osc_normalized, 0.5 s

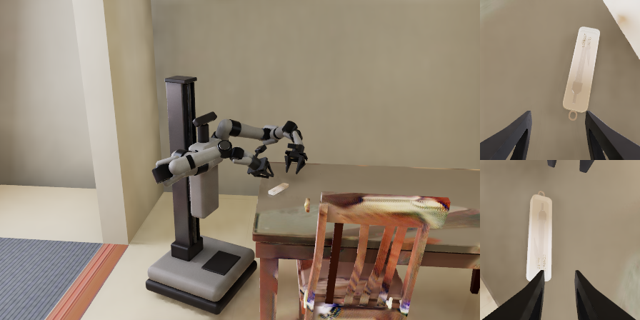R 459 -123 835, 47 57 -67, 87 -19 45, 27. L 515 21 817, 2 -70 -71, -100 -2 -1, 47. Base. Camera 1161 -1777 1565, -43 83 -34, 89 46 0

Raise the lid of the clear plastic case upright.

[-0.044, 0.041, -0.203, -0.095, -0.208, -0.032, 0.39, -0.095, -0.152, -0.133, 0.007, -0.006, 0.006, -0.04, 0.000, 0.000, 0.000]
